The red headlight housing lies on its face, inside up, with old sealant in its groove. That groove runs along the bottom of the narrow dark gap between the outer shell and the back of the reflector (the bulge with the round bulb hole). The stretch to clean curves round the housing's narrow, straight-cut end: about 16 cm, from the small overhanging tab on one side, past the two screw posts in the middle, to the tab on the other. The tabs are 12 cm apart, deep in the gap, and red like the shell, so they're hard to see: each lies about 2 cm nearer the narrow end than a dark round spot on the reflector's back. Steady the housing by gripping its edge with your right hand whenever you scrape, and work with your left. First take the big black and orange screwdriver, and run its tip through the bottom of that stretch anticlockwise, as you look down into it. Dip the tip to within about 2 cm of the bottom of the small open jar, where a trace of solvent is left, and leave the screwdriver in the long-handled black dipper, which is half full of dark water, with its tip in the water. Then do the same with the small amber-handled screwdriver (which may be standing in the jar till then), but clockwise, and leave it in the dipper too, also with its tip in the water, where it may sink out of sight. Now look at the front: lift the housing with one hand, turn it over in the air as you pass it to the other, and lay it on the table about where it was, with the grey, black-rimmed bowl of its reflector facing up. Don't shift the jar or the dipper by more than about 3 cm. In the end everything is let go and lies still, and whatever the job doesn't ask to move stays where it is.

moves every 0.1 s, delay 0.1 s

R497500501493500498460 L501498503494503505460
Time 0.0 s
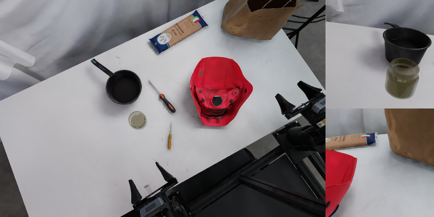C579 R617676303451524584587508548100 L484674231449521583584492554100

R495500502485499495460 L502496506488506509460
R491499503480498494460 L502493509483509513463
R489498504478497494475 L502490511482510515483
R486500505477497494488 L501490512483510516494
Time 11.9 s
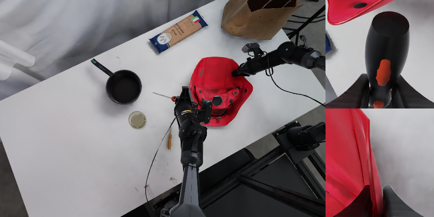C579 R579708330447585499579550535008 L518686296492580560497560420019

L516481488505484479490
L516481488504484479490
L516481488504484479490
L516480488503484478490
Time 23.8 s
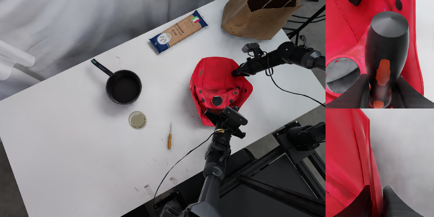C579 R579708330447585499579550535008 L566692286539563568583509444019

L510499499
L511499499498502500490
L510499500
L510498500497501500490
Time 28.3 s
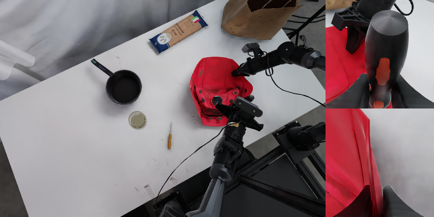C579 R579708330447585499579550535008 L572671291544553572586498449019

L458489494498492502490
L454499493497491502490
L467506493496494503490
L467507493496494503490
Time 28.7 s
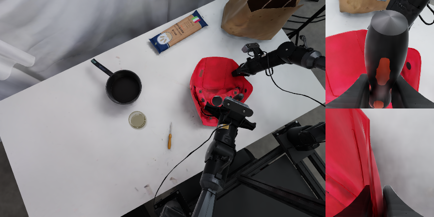C579 R579708330447585499579550535008 L560665290538552576590498457019

L463505492497492502490
L456505491497491502490
L466505493497493502490
L466505493497493502490
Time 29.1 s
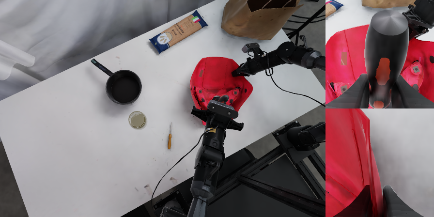C579 R579708330447585499579550535008 L548664289530553579594498466019

L463505492497491502490
L457504491497489502490
L466505492497492502490
L466505492497492502490
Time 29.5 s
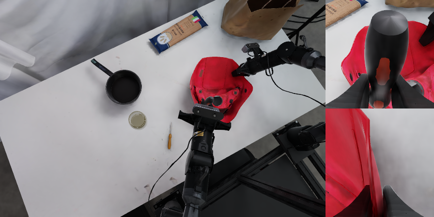C579 R579708330447585499579550535008 L536664288522553582597498476019

L462505492497491501490
L456505491496488501490
L468505492496492501490
L468506492496491501490
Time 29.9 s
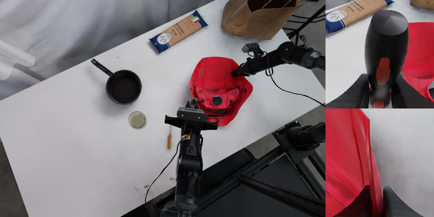C579 R579708330447585499579550535008 L524663287512553584599498487019

L463506491497490501490
L457506490496488501490
L468505492496491501490
L468505492496491501490
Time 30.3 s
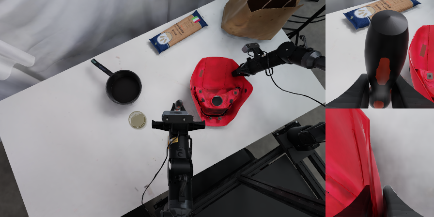C579 R579708330447585499579550535008 L512663286502553585600498499019

L464505491497490501490
L457504490497487501490
L469505492497491501490
L469505492496491500490
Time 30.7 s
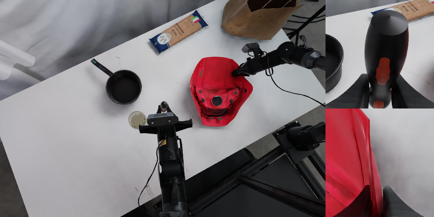C579 R579708330447585499579550535008 L498663284490553584599498513019

L464505492496490500490
L458504491496488500490
L469503493497491500490
L469504495497491500490
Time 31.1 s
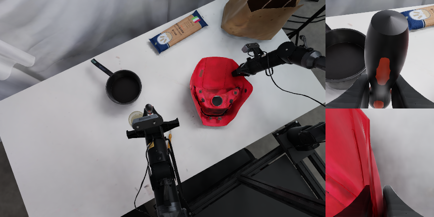C579 R579708330447585499579550535008 L486663282479553582597498526019

L465506495497490500490
L462506496498489500490
L470519497498492500490
L480530499499495500490
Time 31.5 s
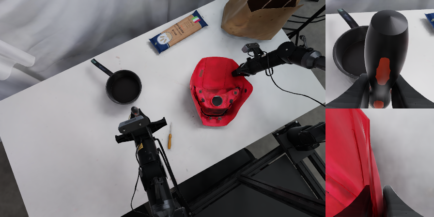C579 R579708330447585499579550535008 L477665280471554579594498535019

L488531499498497500490
L495537498497499500490
L498537499
L499536499
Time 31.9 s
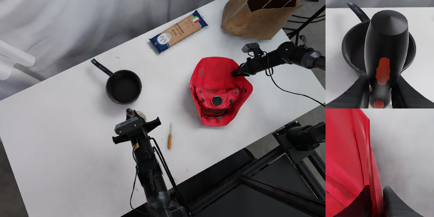C579 R579708330447585499579550535008 L473675280468554578592498539019

L500531498
L500525498
L500521498
L500519498
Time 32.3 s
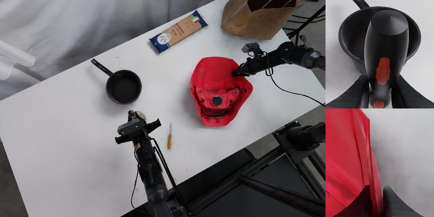C579 R579708330447585499579550535008 L473682280468554578592498539019

L500517497
L500517497
L500516497
L500516497
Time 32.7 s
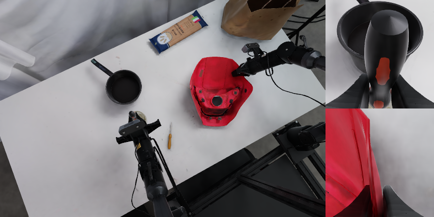C579 R579708330447585499579550535008 L473686281468553578592498539019

L500515497497500499490
L500512497
L501510497
L501508497
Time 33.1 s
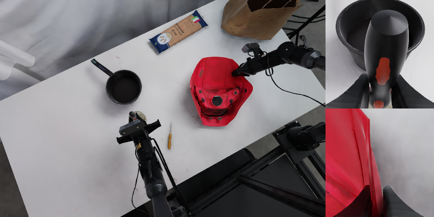C579 R579708330447585499579550535008 L473688281468553578592498539019

L501508496497500500490
L501508496497500500490
L501508496497501500490
L500506497
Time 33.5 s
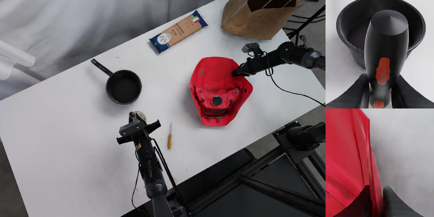C579 R579708330447585499579550535008 L473689280468554578592498539019

L501504498
L500503499
L500502499
L500502499
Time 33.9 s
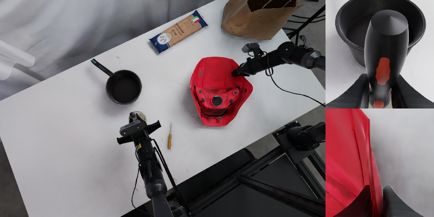C579 R579708330447585499579550535008 L473689280469554578592498538019

hold
hold
hold
hold
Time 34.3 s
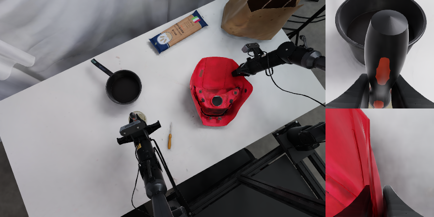C579 R579708330447585499579550535008 L473690280469555577592498538019

L501478500
L501456500
L497440504501499500490
L493436508502497499490
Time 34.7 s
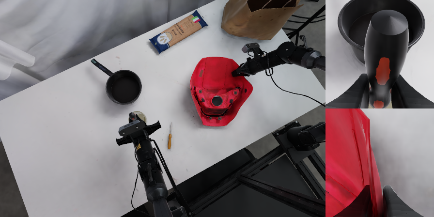C579 R579708330447585499579550535008 L473684279469557576592498539019

L484452516500495495490
L476467521498492491490
L477480521498492491490
L475490523498492489490
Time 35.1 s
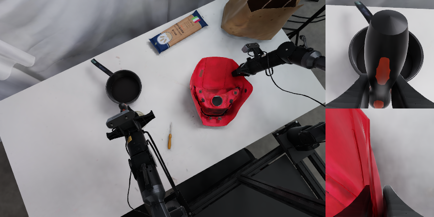C579 R579708330447585499579550535008 L467669284467559574589494545019

L472494526498492487490
L471494527499492487490
L471495528500492486490
L471496529500493486490
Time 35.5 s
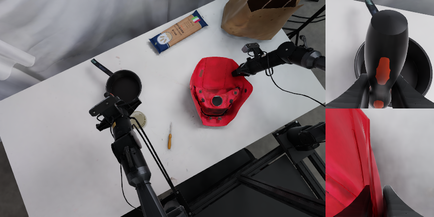C579 R579708330447585499579550535008 L456669293469567568582482555019

L472497526500493486490
L472499526500494485490
L471501527501494484490
L474500524501495485490
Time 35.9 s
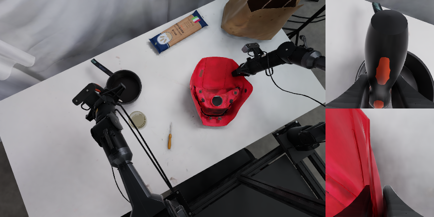C579 R579708330447585499579550535008 L446671302475573564573471562019

L474502523502496484490
L473504523502497482490
L478503519503498485490
L478506517503499484490
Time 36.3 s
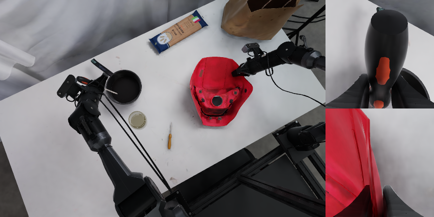C579 R579708330447585499579550535008 L437674308484576563565460565019

L476508517504500482490
L484512515504501483490
L494517510504501485490
L513519507503502491490
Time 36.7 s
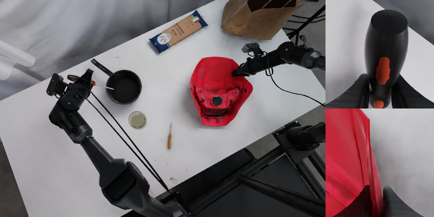C579 R579708330447585499579550535008 L428681312497577564554448566019

L527519509503503495490
L528513509503503499490
L529512509504502501490
L528510508505501502490
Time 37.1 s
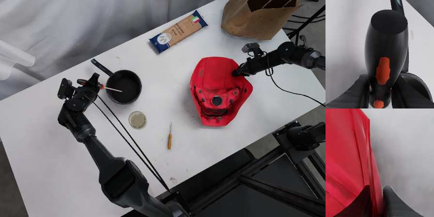C579 R579708330447585499579550535008 L435691313503578563550444566019

L524508507504501502490
L521507507504501502490
L518504506504501502490
L516501505504501502490
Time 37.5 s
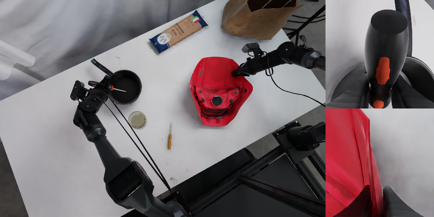C579 R579708330447585499579550535008 L443698313503577564550444566019

L514499505503501502490
L510495506503501502490
L508494506503501502490
L508494505503501502490
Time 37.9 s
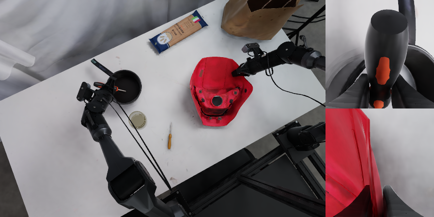C579 R579708330447585499579550535008 L446701313503577564550444566019

L509495504503501502490
L509496504503501501490
L509496505503501501490
L509498504
